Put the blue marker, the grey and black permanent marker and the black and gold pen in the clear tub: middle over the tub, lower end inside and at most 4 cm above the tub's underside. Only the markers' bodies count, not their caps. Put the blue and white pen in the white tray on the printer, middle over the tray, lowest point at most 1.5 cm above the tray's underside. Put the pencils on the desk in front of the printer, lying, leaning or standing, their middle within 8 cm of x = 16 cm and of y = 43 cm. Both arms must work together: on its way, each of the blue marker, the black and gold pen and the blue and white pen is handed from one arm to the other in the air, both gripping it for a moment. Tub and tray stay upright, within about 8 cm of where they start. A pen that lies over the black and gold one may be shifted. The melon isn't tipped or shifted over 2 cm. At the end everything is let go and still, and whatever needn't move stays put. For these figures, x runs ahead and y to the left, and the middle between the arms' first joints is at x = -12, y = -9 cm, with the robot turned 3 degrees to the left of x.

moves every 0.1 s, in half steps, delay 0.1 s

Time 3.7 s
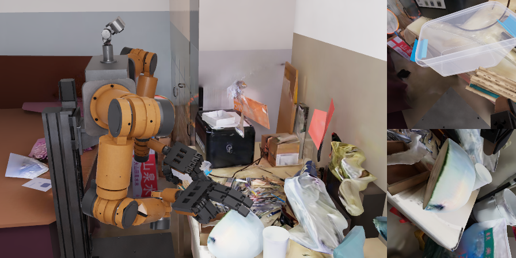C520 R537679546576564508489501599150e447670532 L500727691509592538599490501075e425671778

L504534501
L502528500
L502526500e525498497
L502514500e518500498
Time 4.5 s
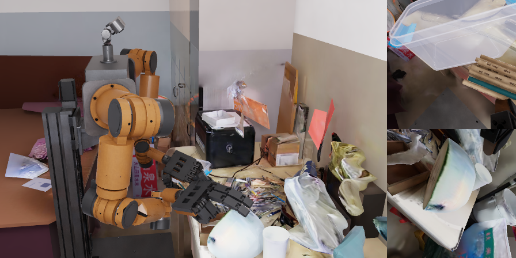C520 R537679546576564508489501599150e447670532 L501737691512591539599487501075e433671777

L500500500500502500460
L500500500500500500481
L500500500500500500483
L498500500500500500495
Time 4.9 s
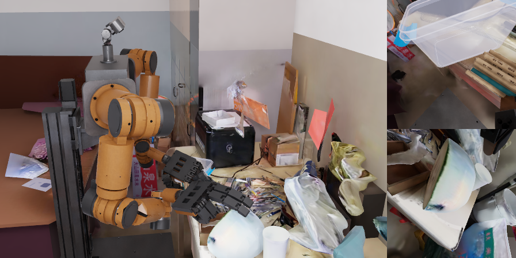C520 R537679546576564508489501599150e447670532 L501736691512591539599487500020e433671778

hold
hold
hold
hold
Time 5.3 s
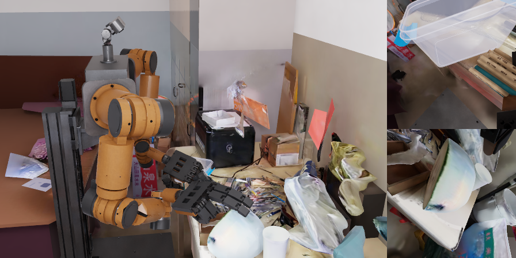C520 R537679546576564508489501599150e447670532 L501736691512591539599487500018e433671777

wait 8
L507496491
L513494481
L515484478
L518474474496500499500
L517474476
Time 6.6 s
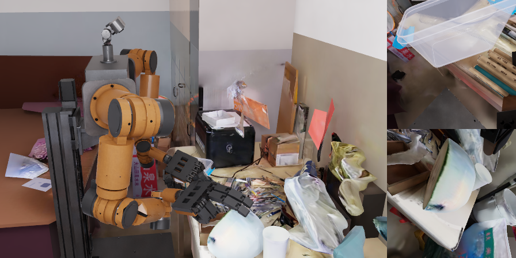C520 R537679546576564508489501599150e447670532 L503735688512591539599487500018e434670774

L514474482496500499500
L508486489
hold
hold
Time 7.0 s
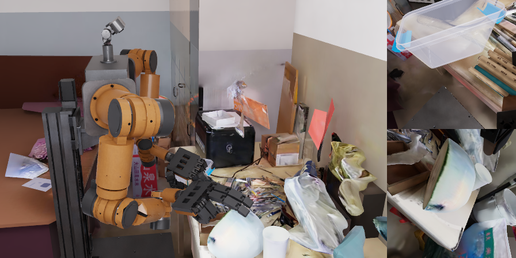C520 R537679546576564508489501599150e447670532 L506730683512592536599487500018e435669773

hold
L500482498500502500500
L499464496498506500500
L497438494496508501500
L497414492496510501500
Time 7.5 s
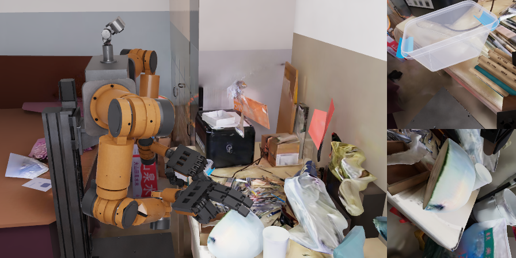C520 R537679546576564508489501599150e447670532 L506723683514593535599486497018e433670775

L494408517492512499500
L492406545490514497500e465516564
L486432595491510495500e473518611
L481456633491506491500
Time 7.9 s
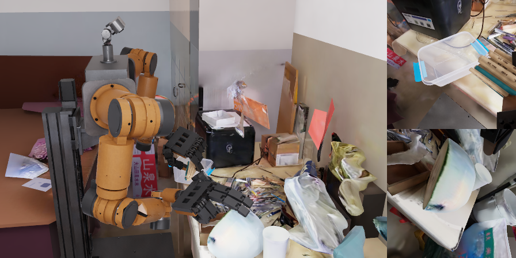C520 R537679546576564508489501599150e447670532 L505703690519594529598483488018e425672787

L482484651498502488500
L482500655498498488500
L483504659500494488500
L483506659504492488500
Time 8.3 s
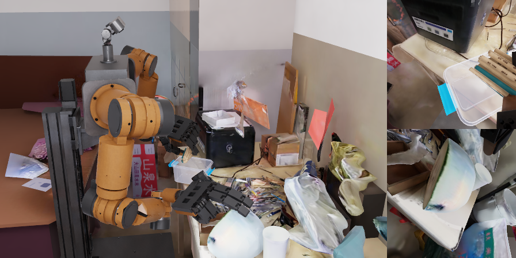C520 R537679546576564508489501599150e447670532 L501699723527593524596475490018e425669823

L480510657503490492500
L480512655504486497500
L480514653506482501500
L476518652504480503500
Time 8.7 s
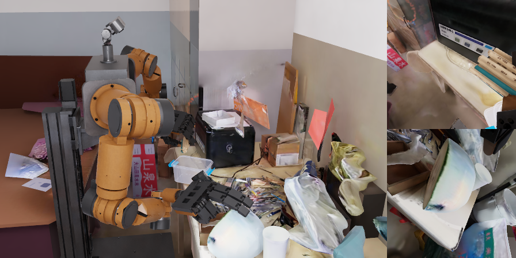C520 R537679546576564508489501599150e447670532 L497701758528592528596471501017e436653851

L476520652503478504500
L476522652505478505500
L481540629507480507500
L486558607507480511500
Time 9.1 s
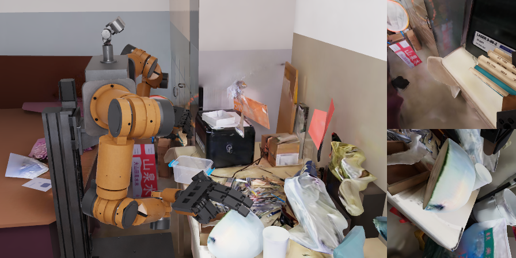C520 R537679546576564508489501599150e447670532 L492706790519592534595474517017e437638864

L495578570506482515500
L503594539508486517500
L505576521504490513500
L505558511503494508500
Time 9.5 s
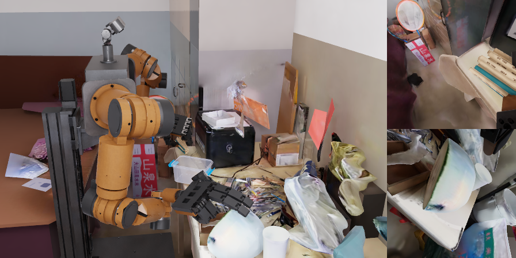C520 R537679546576564508489501599150e447670532 L491723804504592540595484528017e436639863

L503546504501496504500
L504536503
L502532502
L502528500
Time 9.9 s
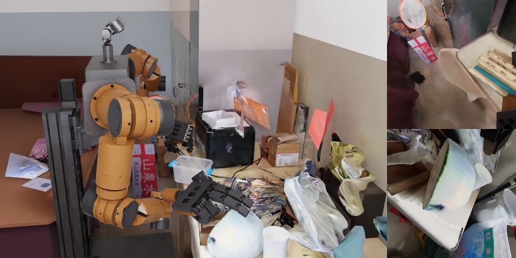C520 R537679546576564508489501599150e447670532 L492733806500591541594487530018e434643860

L502514500
hold
hold
hold
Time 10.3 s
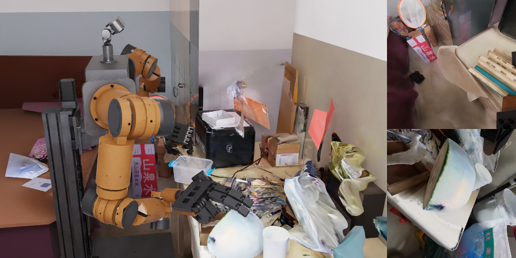C520 R537679546576564508489501599150e447670532 L492736806500591541594487530018e434645859

L500500500500500502540
L500500500500500502540
L500500500500500500526
L500500500500500500512
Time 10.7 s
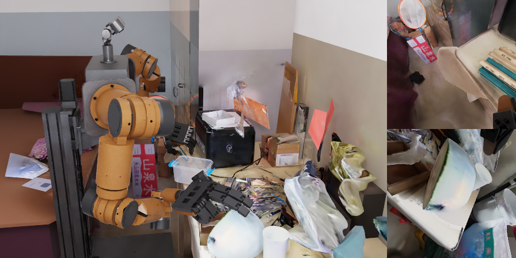C520 R537679546576564508489501599150e447670532 L492735806500591541594486530061e434645859

hold
hold
hold
hold
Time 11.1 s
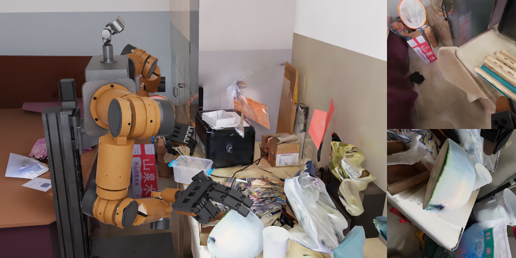C520 R537679546576564508489501599150e447670532 L492735806500591541594486530068e434644860

L498484500
L498468500
L498444488497504496500
L497422475493508491500
L499420464488514486500
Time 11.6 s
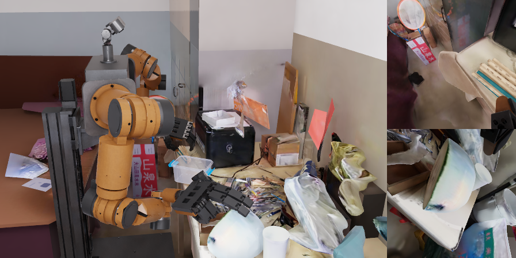C520 R537679546576564508489501599150e447670532 L492725804504592539595484528068e435641862

L500422452484518480500
L501442464490512485500
L499464478493508491500
L499482490497504496500
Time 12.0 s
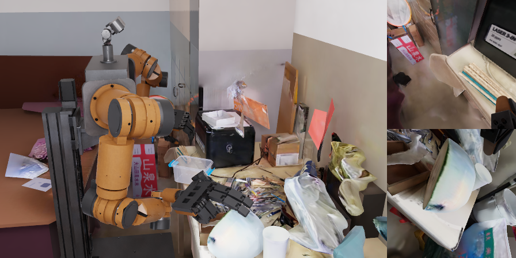C520 R537679546576564508489501599150e447670532 L492711795518594530595475520068e437636865

hold
hold
hold
R504492519497496506460 L504492484498504498460
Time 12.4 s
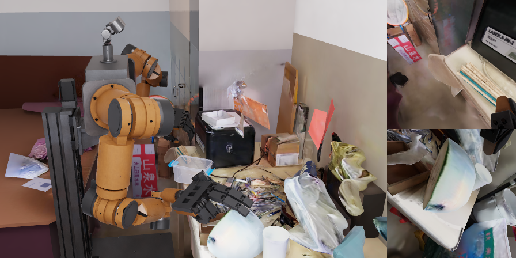C520 R537679546576564508489501599150e447670532 L492709795520594529595474519068e437636865

R506484535494492511460 L506486469495508495460
R510472560492484517460 L513474443491514493488
R515464583489478525460 L518466424491520491487
R522462610486472532466e516508528 L524468394491522491500
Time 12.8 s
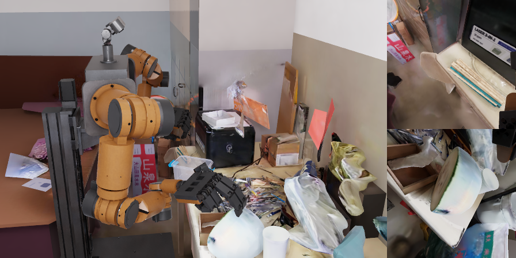C520 R538676554569572510482505598071e448670532 L493706787525594524595472514015e438637865

R529464631481466538465e532514547 L525472370493524493500
R536486638475462537500 L529476357495524495500
R544508641471460537500 L532484349499524496500e534562438
R549524635469460536500e577508560 L542492350504522499500e540566425
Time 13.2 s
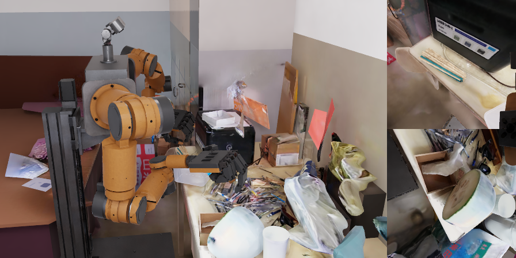C520 R546672585538592507451513586036e457673543 L499701756533593514594467495015e444647855

R551532634467460536500e593502561 L552498351508520501500
R558546629468462530500 L565504357512518502500
R563562621470466526500 L574510362518516504500
R569590590476480515500 L578512363520516505500
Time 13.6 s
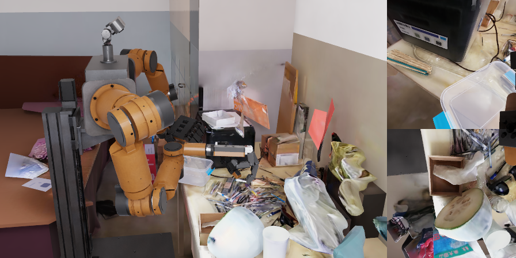C520 R558682614511599488424516563035e473673556 L511703724534592518593470477015e453661835

R574610564483490504500e579478530 L578514363520516505500
R571620527486492502500e572480505 L576536381522514501500e530522361
R570616503490490497500 L574554395523514497500e527506372
R555602483496490499500 L556564441517510494500
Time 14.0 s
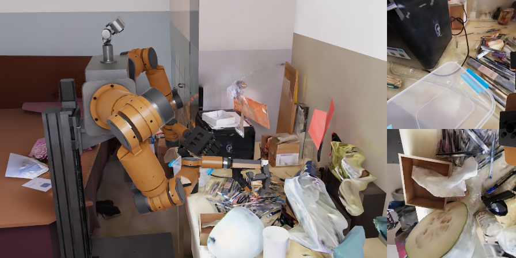C520 R573708626508597479417518553035e487670562 L528711697536588531589477461015e461667807

R524546483 L528536484509504493500
R521544481498496500500 L530552500515506490500
R524552483500494500500 L525556493511506491500
R520538483498494500500 L527534497509506489500
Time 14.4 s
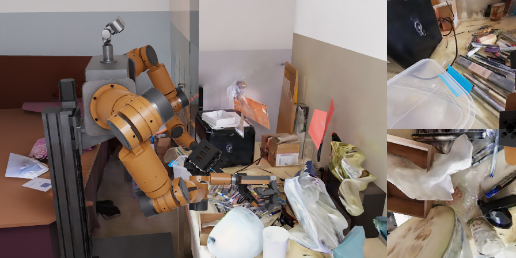C520 R580722623509597479415519548035e490669559 L535723692541583537586478455015e470664797

R509520491e513494492 L510516497505504495500
R503504496 L504500499
R500498500
hold
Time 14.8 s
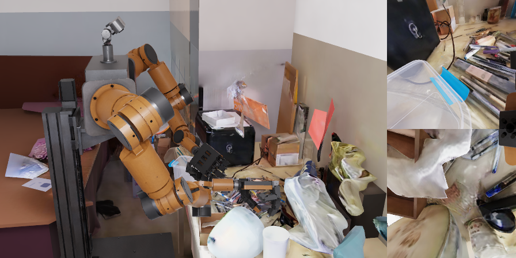C520 R582726622510597479413519546035e492668558 L538726691545581539584476452015e475660795

hold
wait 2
L498530512
L495562522
L498544514
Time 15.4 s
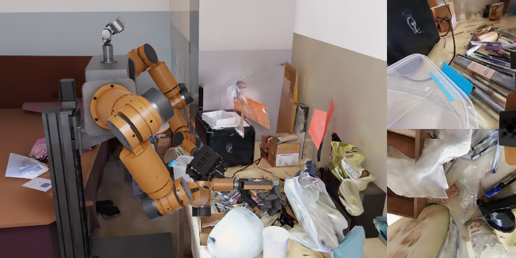C520 R582726621510597479413519546035e492668558 L537731693544581538585476453015e476659795

L502520502
L500514500
L500512500
L500510500
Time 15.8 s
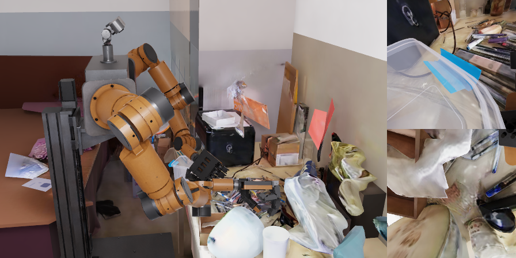C520 R582726621510597479413519546035e492668558 L537737694545581539584476452015e477658792

L500506500
hold
hold
hold
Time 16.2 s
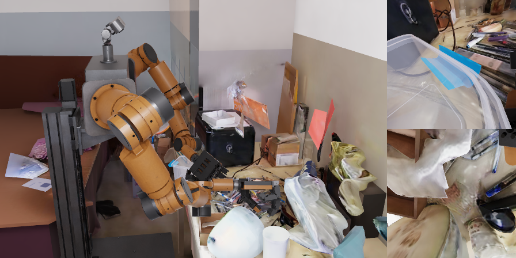C520 R582726621510597479413519546035e492668558 L537738694545581538584476452015e477658791

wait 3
L497502494
L494502487
L487500476500504500500
L482500469500508500500
L481498463500508500500
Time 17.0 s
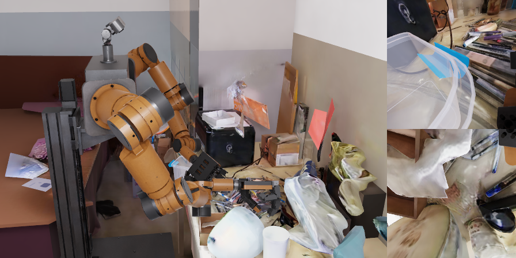C520 R582726621510597479413519546035e492668558 L535738690546581538583476450015e477657788

L479498461500508500500
L477500461500508500500
L475500458500506500500
L475500458
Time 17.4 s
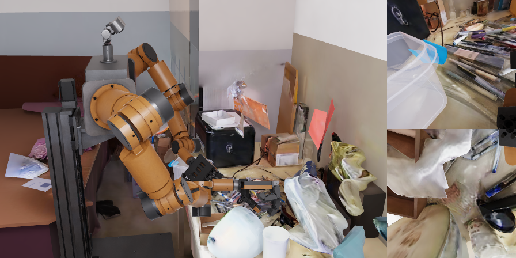C520 R582726621510597479413519546035e492668558 L530738682548581535580476445015e477656782

L475500460500504500500
L475500460
L475498460500504500500
L473498462
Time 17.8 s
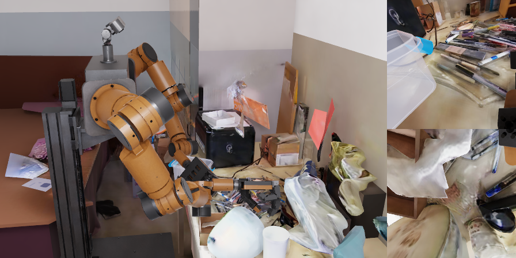C520 R582726621510597479413519546035e492668558 L525738673549580534579476443015e474655774

L473500462
L469500472500496500500
L468498480500492500500e457522486
L473502488500492502500e461522493
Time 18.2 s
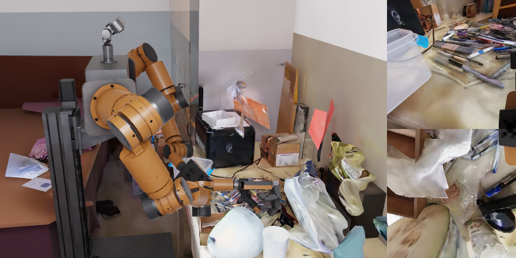C520 R582726621510597479413519546035e492668558 L519738666549580534579475444015e469655767

L482504496500494502500
L490502497
hold
L500496500
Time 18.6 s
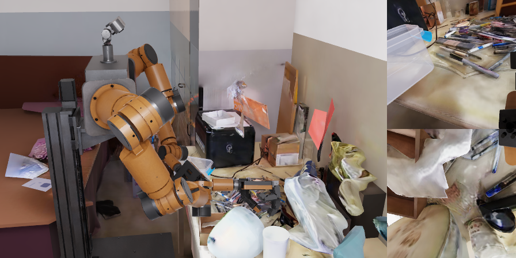C520 R582726621510597479413519546035e492668558 L516738665548580536581476447015e464658766

L500492500
L500488502
L500482502
L507484525488494515500
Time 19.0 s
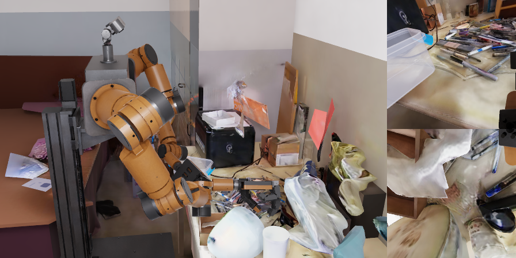C520 R582726621510597479413519546035e492668558 L516735665548580536581476446015e464659770

L514488550476492529500
L520492563476492529500
L522492563478492527500e527504586
L521490559476492527500e530496581
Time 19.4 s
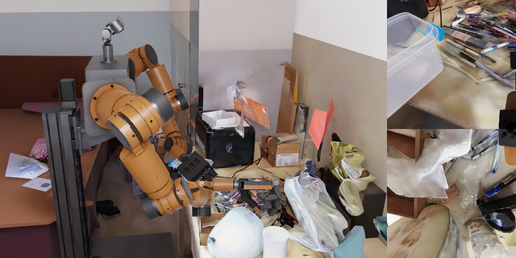C520 R582726621510597479413519546035e492668558 L518732674528593523588485455015e470662785

L524490562478490527500
L513494536490496515500
L507498511
hold
